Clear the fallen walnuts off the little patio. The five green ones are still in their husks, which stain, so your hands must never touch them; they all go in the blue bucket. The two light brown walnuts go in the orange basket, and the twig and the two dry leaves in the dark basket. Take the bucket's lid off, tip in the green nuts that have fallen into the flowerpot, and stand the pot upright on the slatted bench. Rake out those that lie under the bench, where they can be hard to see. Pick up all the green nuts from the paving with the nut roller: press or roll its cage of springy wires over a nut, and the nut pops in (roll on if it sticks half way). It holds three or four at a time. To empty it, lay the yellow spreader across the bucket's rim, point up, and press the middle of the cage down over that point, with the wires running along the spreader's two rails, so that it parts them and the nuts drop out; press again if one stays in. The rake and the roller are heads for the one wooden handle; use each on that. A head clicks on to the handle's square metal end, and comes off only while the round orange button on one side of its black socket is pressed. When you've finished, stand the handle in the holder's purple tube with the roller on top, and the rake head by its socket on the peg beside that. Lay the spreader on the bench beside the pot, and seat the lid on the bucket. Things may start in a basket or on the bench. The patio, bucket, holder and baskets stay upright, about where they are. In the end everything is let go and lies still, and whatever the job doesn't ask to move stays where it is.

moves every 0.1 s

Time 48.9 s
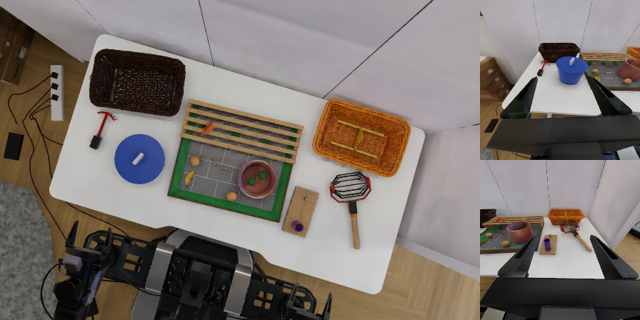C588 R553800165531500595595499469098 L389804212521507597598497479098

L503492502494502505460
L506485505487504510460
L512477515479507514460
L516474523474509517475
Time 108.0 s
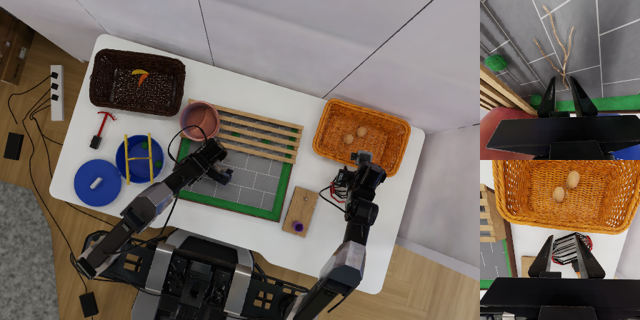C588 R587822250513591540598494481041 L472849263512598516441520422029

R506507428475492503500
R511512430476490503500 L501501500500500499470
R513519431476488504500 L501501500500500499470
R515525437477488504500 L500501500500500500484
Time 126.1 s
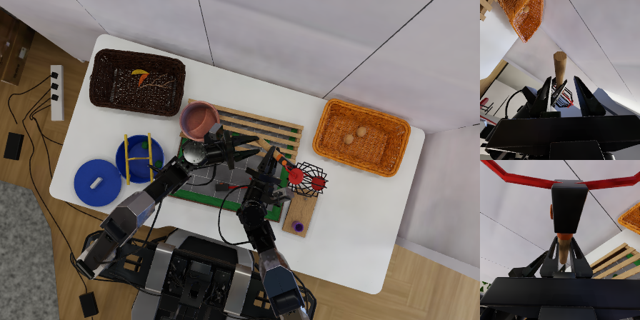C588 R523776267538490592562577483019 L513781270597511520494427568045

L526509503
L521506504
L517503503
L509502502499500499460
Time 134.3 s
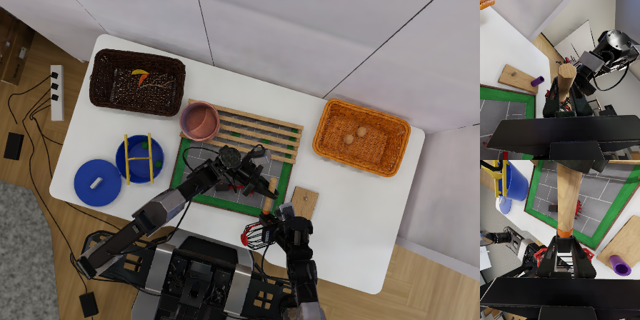C588 R516813218451574547587545520025 L526798233583508445472419448019

R499504494 L499496503
R499504494 L499496503
R499504494 L499497502
R499504494 L499497502
R499504495 L499497503
R499504495 L500498502
R499504495 L500498502
R499504495 L500498502
R499504495 L500498502
R499504495497499500490 L500499502
R499505495497499500490 L500499502
R499505495497499500490 L499499502
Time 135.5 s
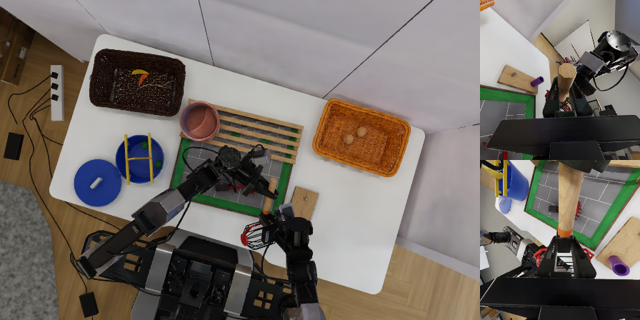C588 R516812218451574547587544521025 L526797233583508445472419448019

R499505495497499500490
R499505495497499500490
R500502499497500501490
R500498503496502501490
R500499502496502501490
L500503498
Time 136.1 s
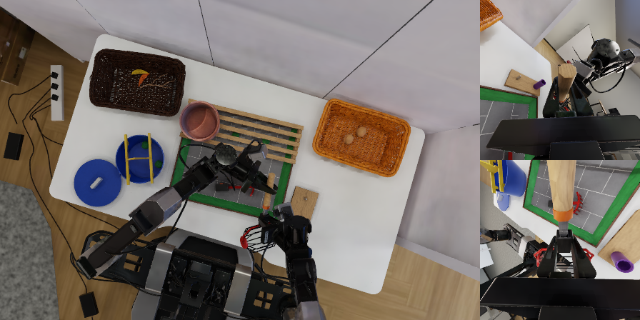C588 R516814216451577542587545518025 L525793238586506449472422444019

R502495507 L503511489499504502490
R502493507503501500490 L505514487498504502490
R502494506503501500490 L504512491498503502490
R501494507503501500490 L502509493499502502490
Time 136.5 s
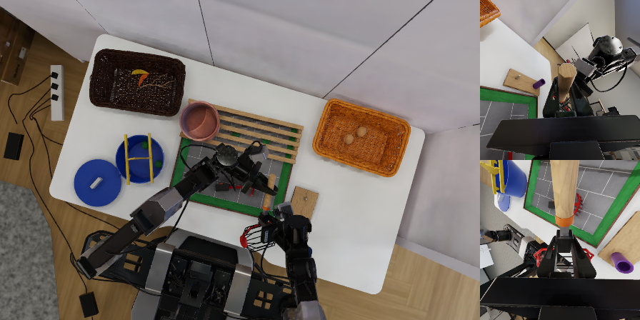C588 R516813217451576543587545519025 L525795236584507447472421446019

R501497504 L501503494
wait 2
L500499502
hold
R500501500
R500501499501501500490
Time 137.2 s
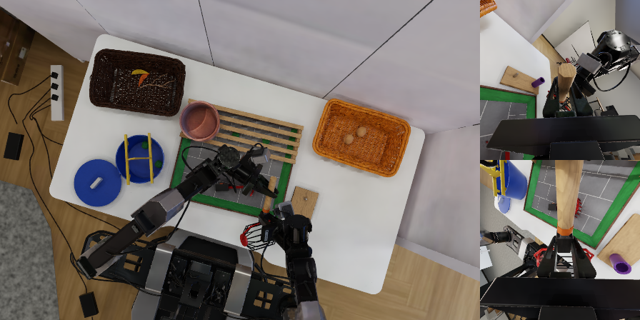C588 R516813218452575545587545518025 L526797234584507446472420446019

R499502498502502501490
R499503497503502501490
R499504495502500499490
R499504494501498498490
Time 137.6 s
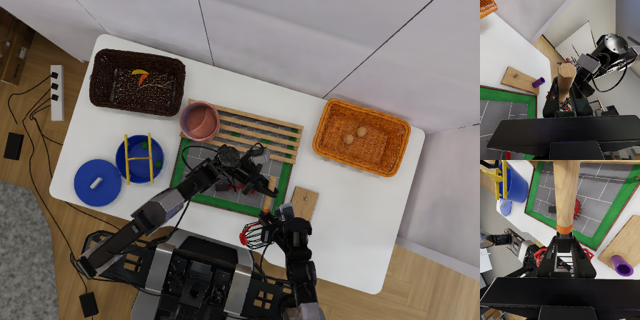C588 R516813218452573548587545518025 L526796235584507446472421446019

R499504494499498499490
R498504493497499500490
R498505493
R498505494500500500490
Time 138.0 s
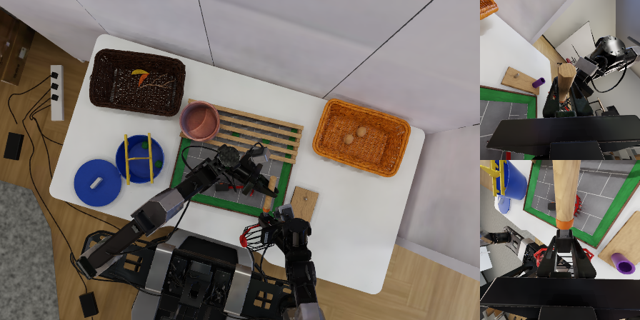C588 R516814216452574546587545518025 L526796235584507446472421446019

R499503496
R499502496
R499501498
R499501498
R499501498
R499500498
